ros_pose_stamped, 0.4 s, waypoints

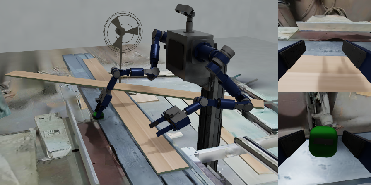R 577 -169 37, 46 -7 -89, -13 -99 0, 86. L 389 392 149, 92 -1 -39, -1 -100 2, 86. Camera 950 1673 865, -32 -88 -34, -94 35 0
right_pose: {position: {x: 0.5769, y: -0.1685, z: 0.0374}, orientation: {x: 0.969, y: -0.065, z: 0.238, w: 0.018}}
right_gripper: {position: 0.0860}
left_pose: {position: {x: 0.3885, y: 0.3918, z: 0.1487}, orientation: {x: 0.834, y: 0.002, z: 0.552, w: 0.009}}
left_gripper: {position: 0.0860}

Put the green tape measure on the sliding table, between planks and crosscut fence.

right_pose: {position: {x: 0.5792, y: -0.1677, z: 0.0250}, orientation: {x: 0.969, y: -0.064, z: 0.239, w: 0.017}}
left_pose: {position: {x: 0.3884, y: 0.3916, z: 0.1488}, orientation: {x: 0.834, y: 0.003, z: 0.552, w: 0.010}}
